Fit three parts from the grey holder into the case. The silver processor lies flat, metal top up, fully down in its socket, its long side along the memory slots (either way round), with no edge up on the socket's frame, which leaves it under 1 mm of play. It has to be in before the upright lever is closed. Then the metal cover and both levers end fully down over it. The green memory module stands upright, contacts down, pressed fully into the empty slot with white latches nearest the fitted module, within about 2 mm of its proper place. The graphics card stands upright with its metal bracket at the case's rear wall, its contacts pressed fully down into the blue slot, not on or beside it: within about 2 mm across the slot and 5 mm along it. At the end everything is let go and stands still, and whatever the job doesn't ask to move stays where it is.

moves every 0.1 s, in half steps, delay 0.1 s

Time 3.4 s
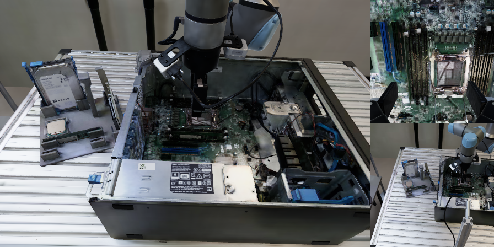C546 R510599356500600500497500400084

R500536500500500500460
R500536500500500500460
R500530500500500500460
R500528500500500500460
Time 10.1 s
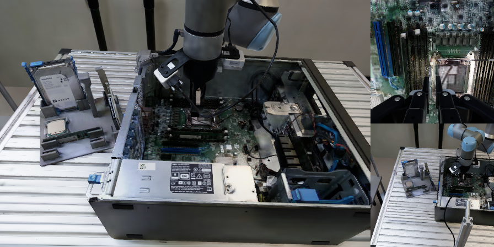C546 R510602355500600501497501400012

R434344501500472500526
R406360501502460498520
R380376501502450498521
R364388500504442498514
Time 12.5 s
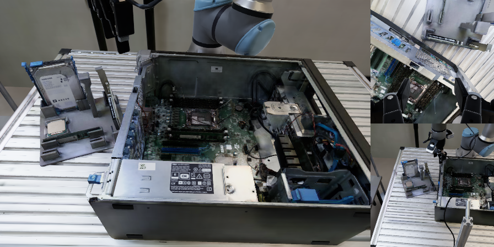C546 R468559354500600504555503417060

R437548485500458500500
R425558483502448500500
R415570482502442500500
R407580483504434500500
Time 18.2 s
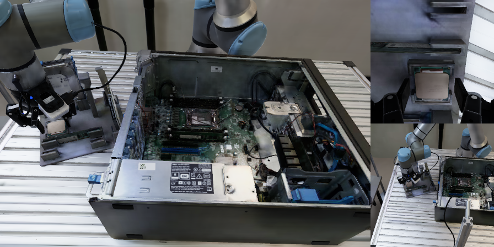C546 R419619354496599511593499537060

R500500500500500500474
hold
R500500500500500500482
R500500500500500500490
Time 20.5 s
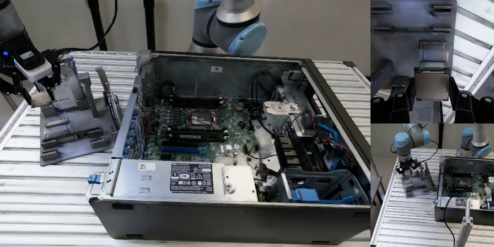C546 R419591354497599511593499537045

R584354508496536504490
R614364510496548504490
R633376514496556504490
R609410512498546502490
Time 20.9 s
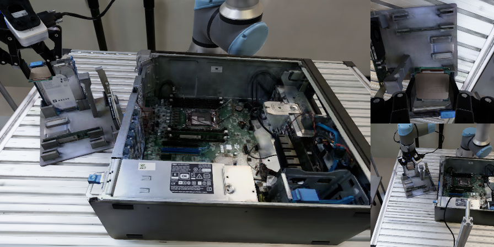C546 R427576355497599510597500525045

R617416513498548502490
R623416513498550502490
R635410516496556502490
R647402517496560504490
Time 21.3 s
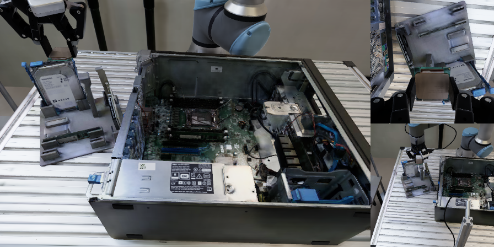C546 R444563356498599510600502502045

R655400517496564504490
R619422515498550502490
R621422515498550502490
R625420515498552502490
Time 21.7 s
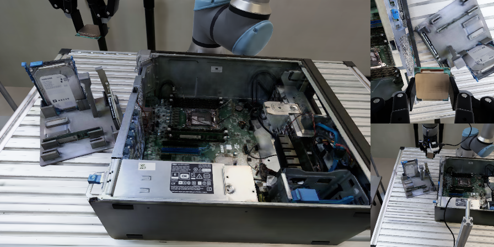C546 R459554358499600509598503480045

R635410514496556502490
R647400515496560504490
R653396517496564504490
R619420513496548502490
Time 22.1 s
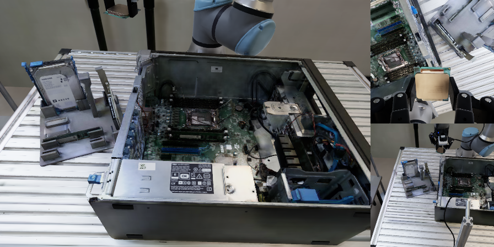C546 R474544360500600508591503458045

R619418515496550502490
R585442510498536502490
R560458506498524502490
R534474504500514502490
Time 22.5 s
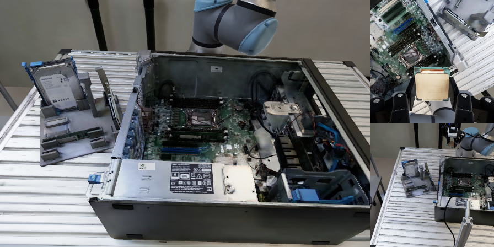C546 R488534361501600506581503441045

R518486501500508502490
R508492501
R504494500
R502496500
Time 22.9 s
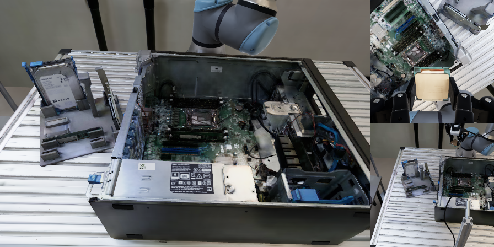C546 R492532361501600506578503437045

hold
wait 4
R498508498
R497526492498506500490
R497552482498514500490
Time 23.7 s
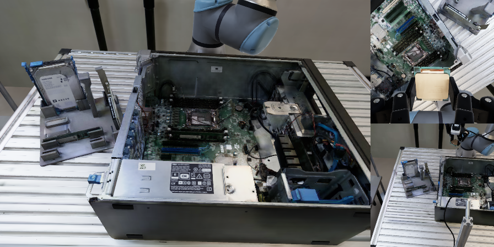C546 R492532361500600506578504437045

R500588474498526500490
R505622464498536502490
R511654461498546502490
R521682461498554502490
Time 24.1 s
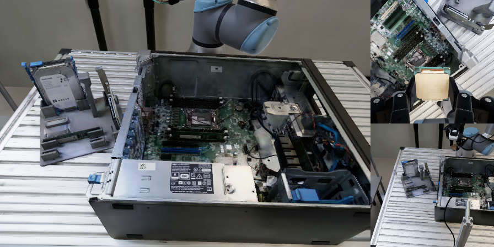C546 R492541359500600505571503430045

R533704466498562504490
R546720477496566504490
R561726490496570504490
R572726505496570502490
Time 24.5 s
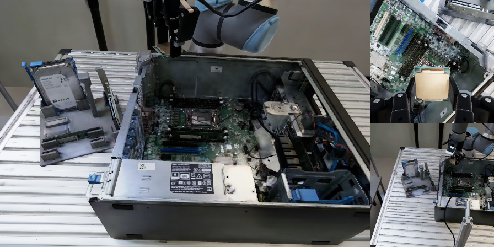C546 R494564354500600504552503415045

R583720522496570502490
R588706534496568500490
R589688547496564500490
R586664552496560500490
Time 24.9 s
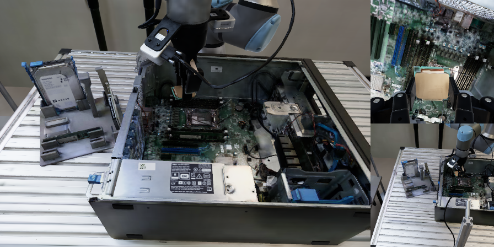C546 R503590355500600502526502403045

R580638556496552500490
R568610551498542500490
R551580540498530500490
R534550529500520500490
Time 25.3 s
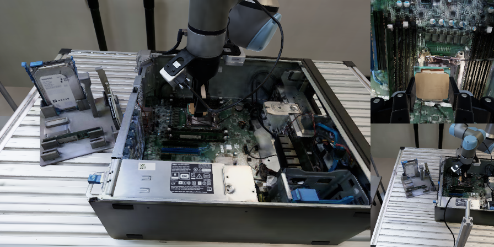C546 R513607361500600500504500400045

R521530518500512500490
R511516511500506500490
R506508506
R504506504
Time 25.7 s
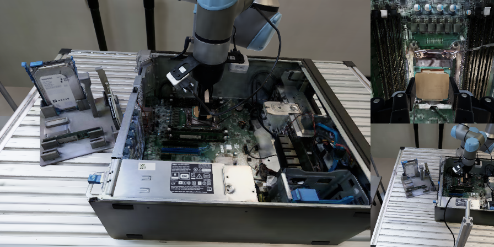C546 R516612364500600500497500400045

R502504502
hold
hold
hold
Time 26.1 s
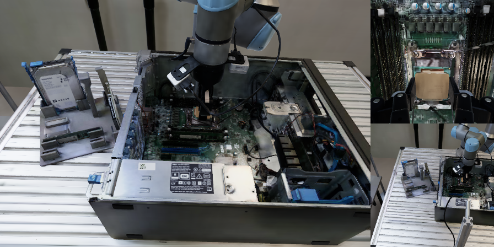C546 R516613364500600500497500400045

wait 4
R500502500
R498504500
R498506500
R498508500
R498508500
R498508500
R498508500
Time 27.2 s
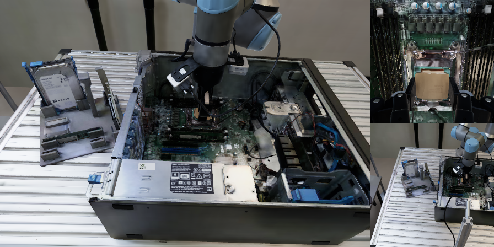C546 R516613364500600500497500400045

R498506502
R498508502
R498508502
R500508500
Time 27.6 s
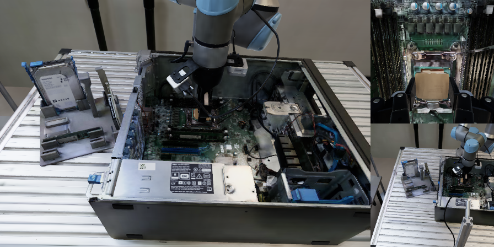C546 R516614364500600500497500400045

R500508500
R500508500
R500506500
R500504500
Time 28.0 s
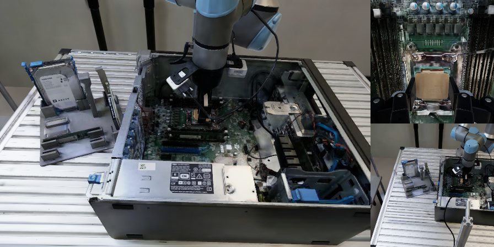C546 R515615364500600500497500400045

R500504500
R500504500
R500504502
R500504502
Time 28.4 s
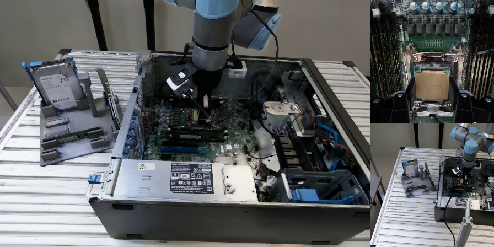C546 R515616364500600500497500400045

R500504500
R500504500
hold
hold
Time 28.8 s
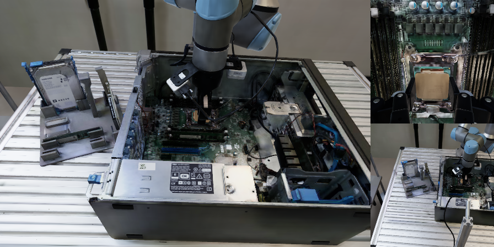C546 R515616364500600500497500400045

hold
hold
hold
R500500500500500500514
R500500500500500500507
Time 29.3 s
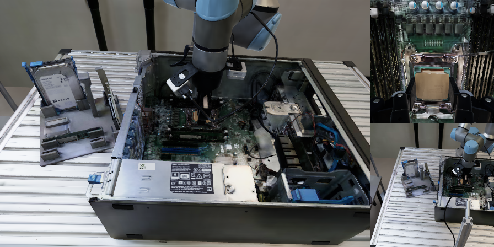C546 R515616364500600500497500400045

R500500500500500500507
R500500500500500500507
R500500500500500500505
R500500500500500500495
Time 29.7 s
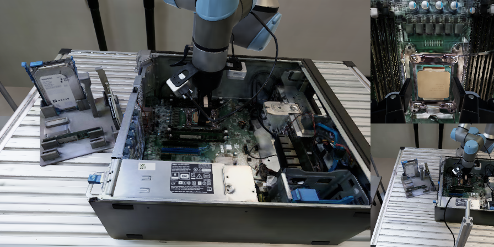C546 R515616364500600500497500400054

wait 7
R500496500
R500490500
R504474500
R508458499
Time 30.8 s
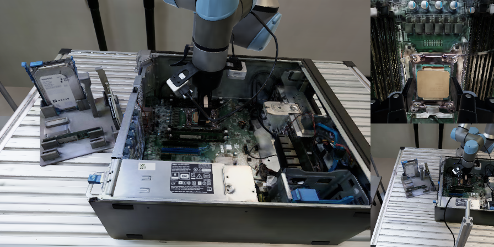C546 R516616364500600500497500400051

R526446496500500500490
R546440495500500500490
R562440497500500500479
R574440497500500500479
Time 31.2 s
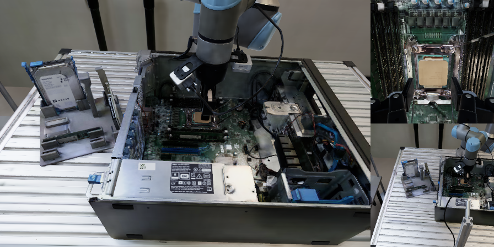C546 R518611364500600500497500400049

R581440496500500500474
R585440496500500500479
R586442496500500500475
R588442496500500500480
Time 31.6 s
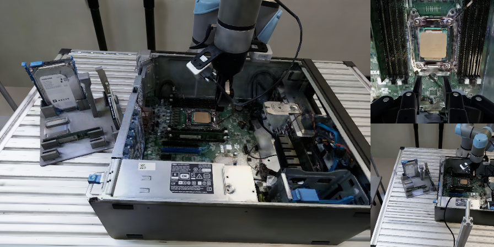C546 R528604364500600500497500400028

R588442496500500500475
R588442496498500500480
R566454497498500500485
R546468499498500500490
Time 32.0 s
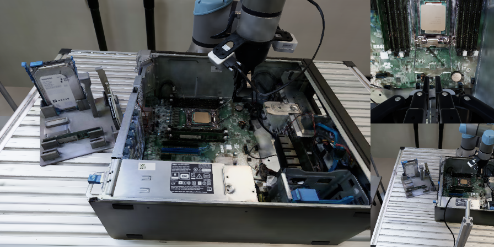C546 R538597363500600500497500400008

R526480500500500500495
R514490499
R506494498
R502496498
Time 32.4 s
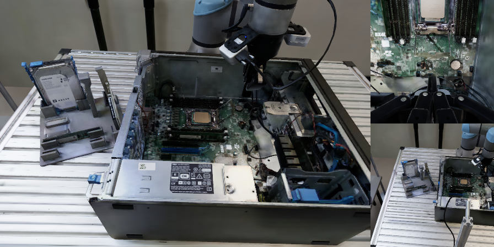C546 R542594363500600500497500400000

hold
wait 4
R500512500
R500524500
R500526500
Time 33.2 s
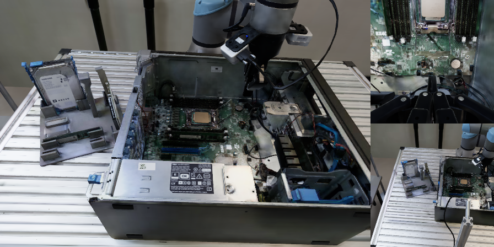C546 R543594363500600500497500400000

R502534502
R502538502
R502534502
R502536502
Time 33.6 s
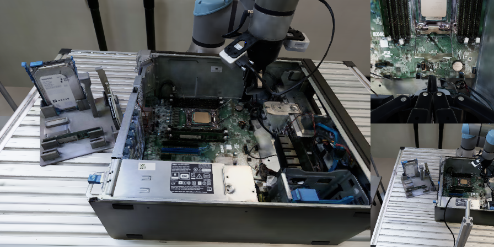C546 R543598363500600500497500400000

R502540502
R502534502
R492532503
R484528503
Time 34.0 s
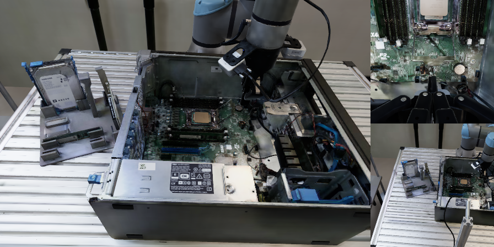C546 R543602363500600500497500400000

R474516502
R466504504
R472498502
R468490504
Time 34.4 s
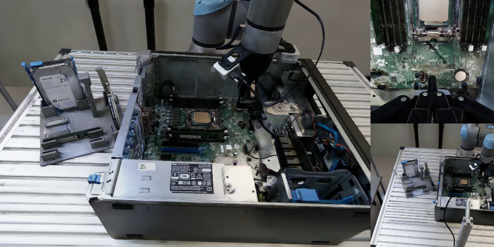C546 R540604363500600500497500400000

R466486504
R472488504
R468486502
R466486502
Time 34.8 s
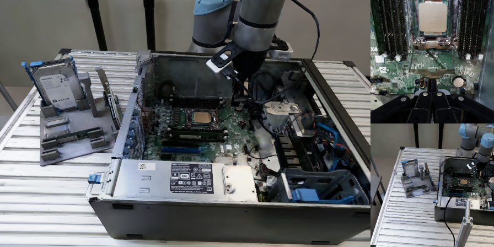C546 R536603364500600500497500400000

R470488500
R466488500
R464490501
R470492500
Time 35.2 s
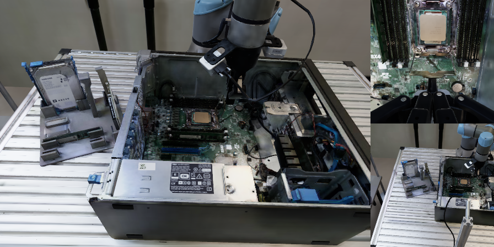C546 R532601364500600500497500400000

R466494502
R462496501
R468498502
R466502502
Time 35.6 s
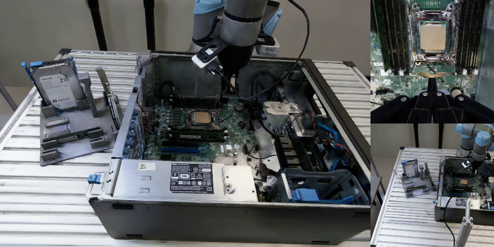C546 R528601364500600500497500400000

R464504501
R470506502
R468510502
R466514502
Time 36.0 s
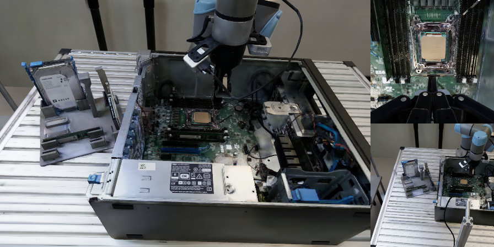C546 R524601364500600500497500400000

R472514502
R470518502
R470522502
R476520502
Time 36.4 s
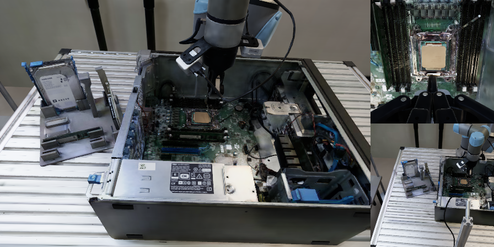C546 R520602364500600500497500400000

R476524502
R478524502
R480526503
R482526503
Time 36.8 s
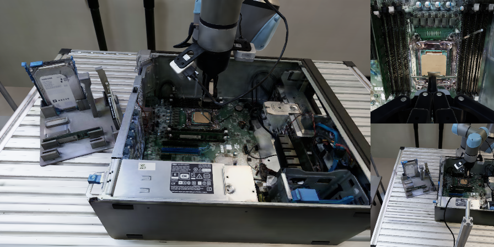C546 R517605364500600500497500400000

R484526503
R486524503
R488524501
R490518501
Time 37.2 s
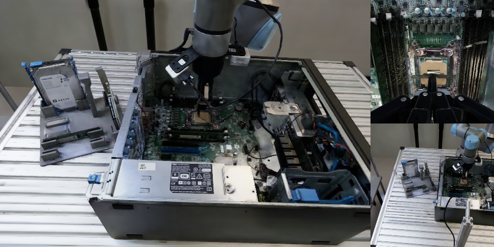C546 R515608364500600500497500400000

R492516501
R494516502
R494516502
R494516502
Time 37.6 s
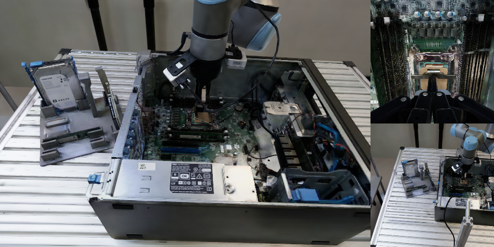C546 R514610364500600500497500400000

R494516502
R496512502
R496512502
R498510502
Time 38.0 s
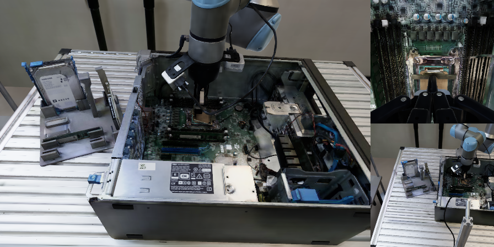C546 R513611364500600500497500400000

R498510502
R498510502
R498510502
R498510502
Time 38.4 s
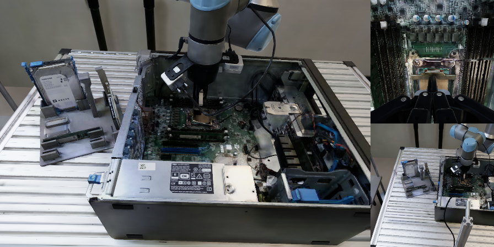C546 R512612364500600500497500400000

R498508502
R498508502
R498508502
R498508502
